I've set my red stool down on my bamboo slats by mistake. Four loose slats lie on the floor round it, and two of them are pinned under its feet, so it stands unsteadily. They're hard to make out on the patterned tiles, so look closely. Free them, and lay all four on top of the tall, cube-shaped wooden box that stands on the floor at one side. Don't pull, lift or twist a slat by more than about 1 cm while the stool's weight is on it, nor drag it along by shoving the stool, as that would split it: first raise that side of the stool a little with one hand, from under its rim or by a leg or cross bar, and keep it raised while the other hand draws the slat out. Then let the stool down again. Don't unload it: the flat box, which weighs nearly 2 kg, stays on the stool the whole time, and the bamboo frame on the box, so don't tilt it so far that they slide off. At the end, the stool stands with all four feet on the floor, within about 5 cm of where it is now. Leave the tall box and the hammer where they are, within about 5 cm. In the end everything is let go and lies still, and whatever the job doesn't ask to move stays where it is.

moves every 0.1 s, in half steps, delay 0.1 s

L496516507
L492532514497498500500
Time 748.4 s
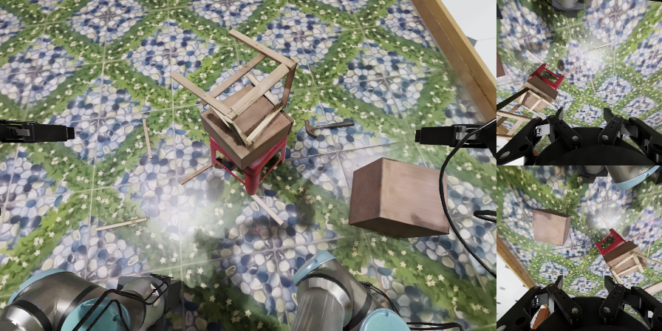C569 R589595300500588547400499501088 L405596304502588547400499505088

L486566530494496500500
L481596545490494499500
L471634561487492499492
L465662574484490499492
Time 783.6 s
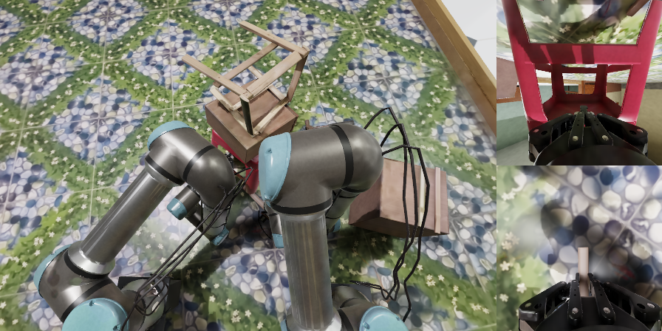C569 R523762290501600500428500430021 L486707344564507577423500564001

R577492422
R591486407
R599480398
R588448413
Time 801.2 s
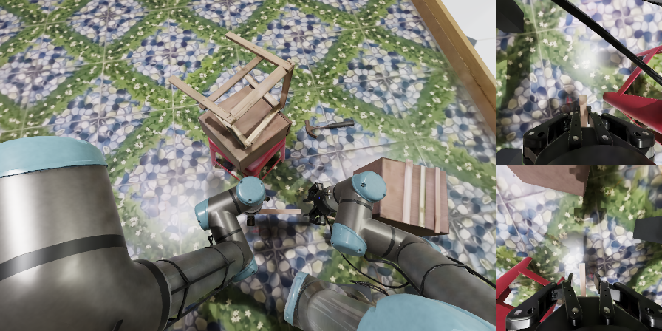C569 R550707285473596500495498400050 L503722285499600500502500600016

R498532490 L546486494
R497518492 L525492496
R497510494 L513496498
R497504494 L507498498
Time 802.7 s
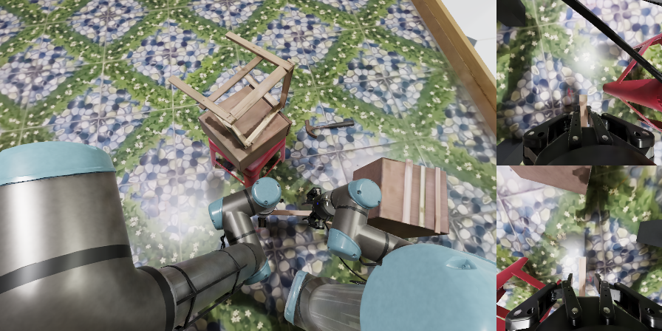C569 R550713283474596500497500400050 L511719284499600500503500600016

R487546502
R487544502
R490532502
R493522502
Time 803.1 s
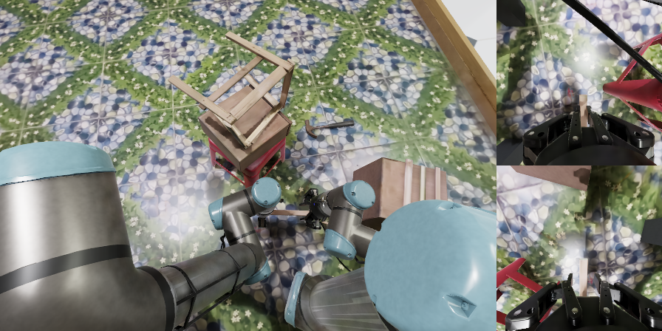C569 R549718284474596500497500400050 L511719284499600500503500600016

R494512500500500500460
R497504500500500500460
R497500500500500500460
hold
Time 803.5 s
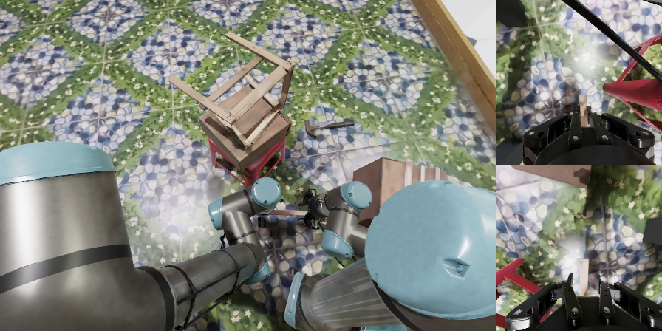C569 R548720284474596500497500400043 L511719284499600500503500600016

R500500500500500500464
R500500500500500500479
R500500500500500500484
R500500500500500500484
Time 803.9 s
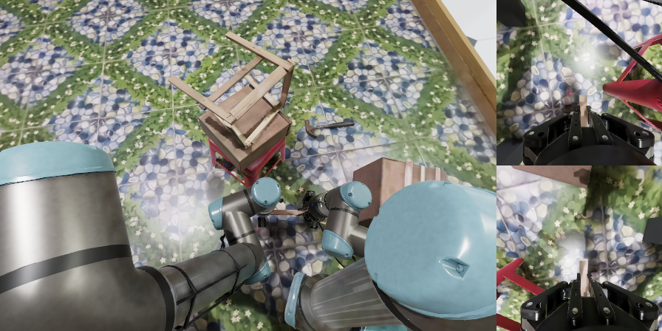C569 R548720284474596500497500400016 L511719284499600500503500600016

R500500500500500500484 L500500500500500500526
L500498500500500500526
R518500501 L486486501500500500526
R537500498 L473474500500500500526
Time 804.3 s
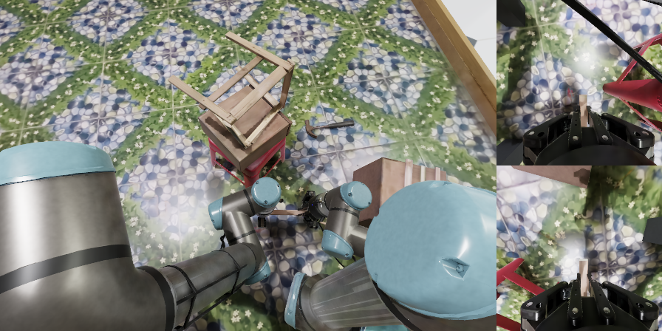C569 R548720284474596500497500400016 L511719284499600500503500600019

R578494498500506500490 L442446501500500500525
R615488496500510500490 L414424502500500500509
R644464497499532499490 L374406504500500500525
R661440496499550499490 L344394504500500500525
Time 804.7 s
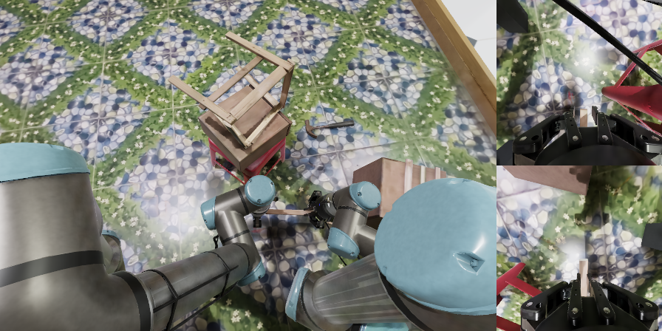C569 R556719284473596501495500400016 L505714285499600500503500600044

R657420497500572497490 L335398506501500499537
R647406496500588497490 L335404503501500499535
R631408496501600499490 L361422503501500499530
R617412496501606499490 L387438502500500500521
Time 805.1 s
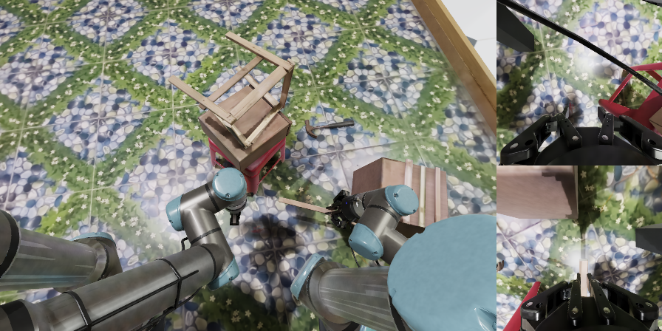C569 R574711284475597507469500405016 L486702285499600500503500600072

R600424497501608499490 L424460500500500500511
R589436498501610499490 L453476501500500500506
R582446496501610499490 L475488501
R578454498501610499490 L487494499
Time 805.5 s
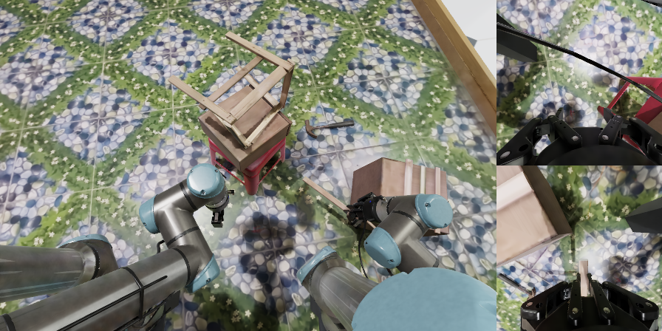C569 R587701284482597518431500427016 L476696285499600500503500600088

R585454499501610499490 L494496500
R595452500501610499490
R613446501501608501490
R630438503501608501490
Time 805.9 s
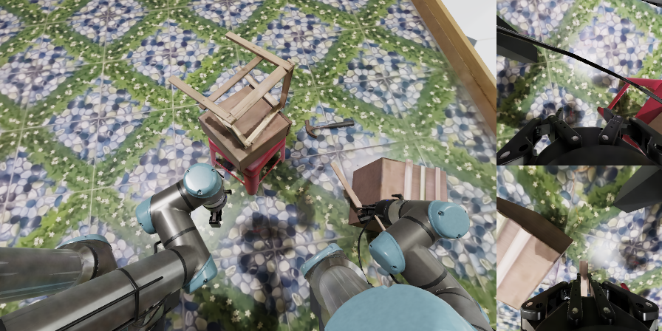C569 R597696284492597524406501465016 L475695285500600500503500600088

R640440504501600501490
R642446505501594501490
R622484503501576501490
R601520503499560501490
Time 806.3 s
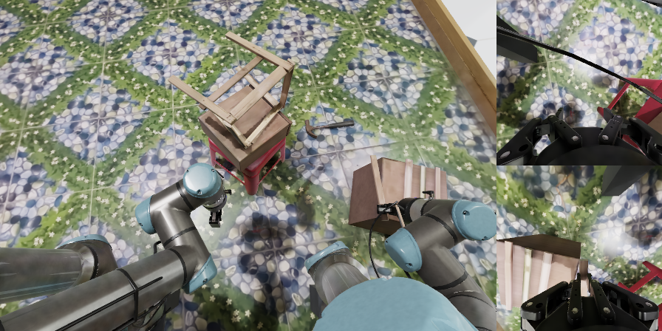C569 R613689284502597526400500507016 L475695285500600500503500600088

R571546503500540500490
R545560501500524500490
R527556500500514500490
R511552500500508500490
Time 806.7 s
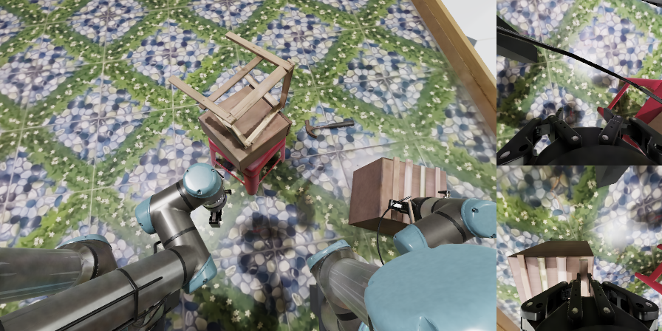C569 R623693285507597525404500526016 L475695285500600500503500600088

R506536500
R501524499
R501512499500500500525
R501506499500500500525
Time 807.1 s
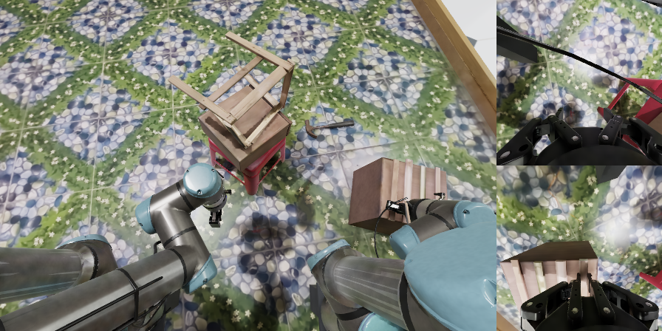C569 R624698285507597525404500529016 L475695285499600500503500600088

R501502499500500500525
R501502499500500500525
R500500500500500500516
hold
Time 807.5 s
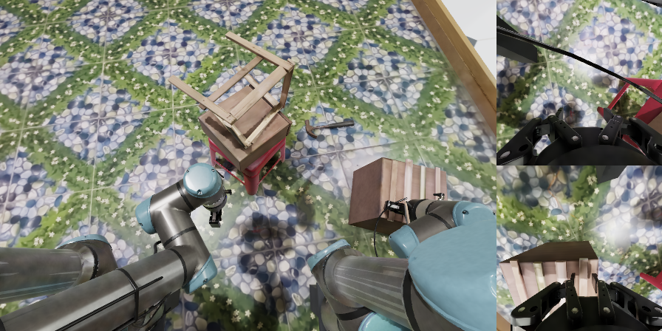C569 R624698285507597525404500529040 L475695285500600500503500600088

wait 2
R500484500
R500470500
R498436493500500500505
R498406487500500500505
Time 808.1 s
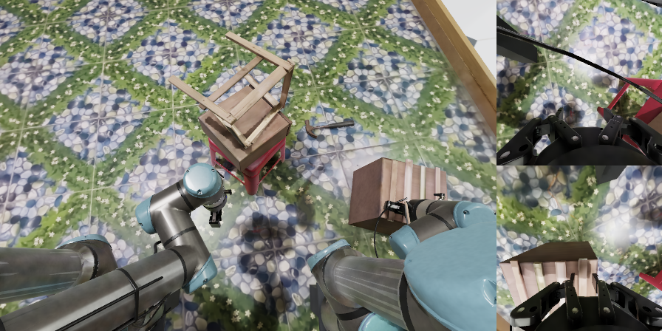C569 R623697284507597525404499529041 L475695285500600500503500600088

R491380459500500500525
R483362433500500500525
R477368416500500500536
R472380406500500500535
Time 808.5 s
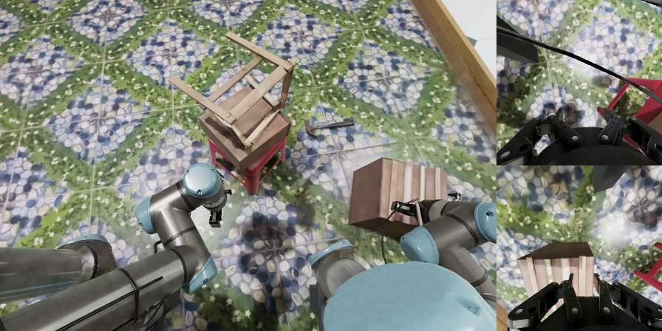C569 R623684280507597525404499529053 L475695285500600500503500600088

R474406419500500500528
R477430433501500499522
R484454455501500499508
R490472472501500499507
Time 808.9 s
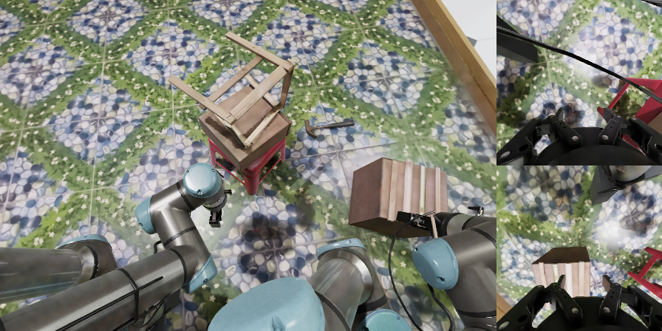C569 R619672270506597525404499529084 L475695285500600500503500600088

R495484485
R498490493
R500494497
R501496499
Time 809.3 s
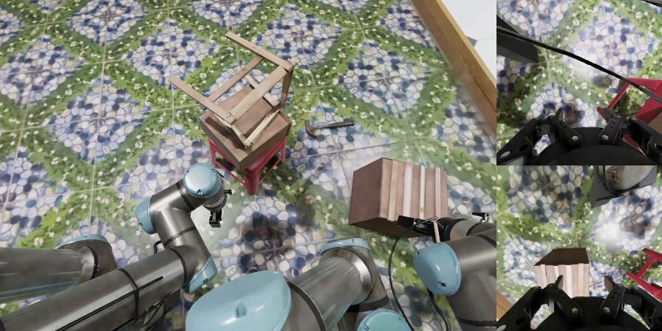C569 R618670268507597525404499529087 L475695285500600500503500600088

hold
hold
hold
hold
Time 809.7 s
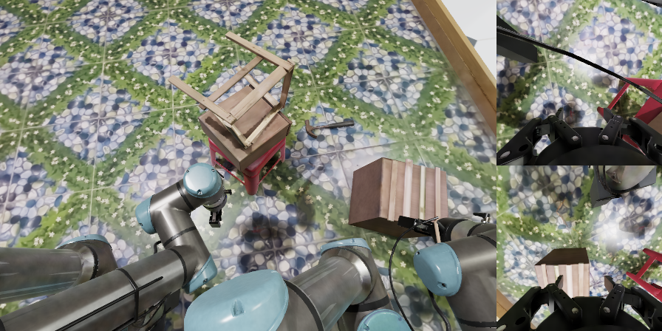C569 R619670268507597525404500529087 L475695285500600500503500600088

hold
hold
hold
hold
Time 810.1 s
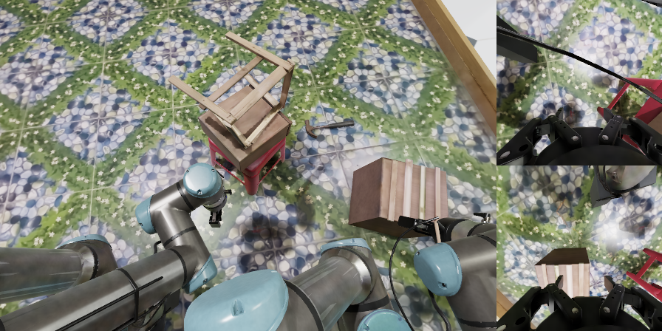C569 R619669268507597525404500529087 L475695285500600500503500600088

hold
hold
hold
hold
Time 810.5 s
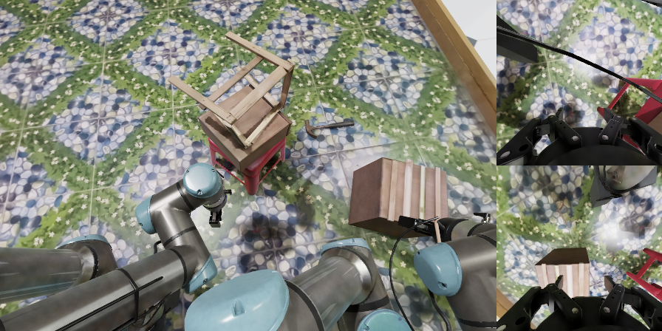C569 R619669268507596525404500529087 L475695285500600500503500600088

hold
hold
hold
hold
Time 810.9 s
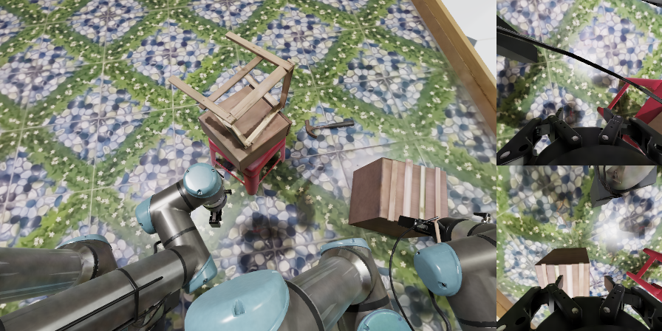C569 R619669268507597525404500529087 L475695285500600500503500600088

done
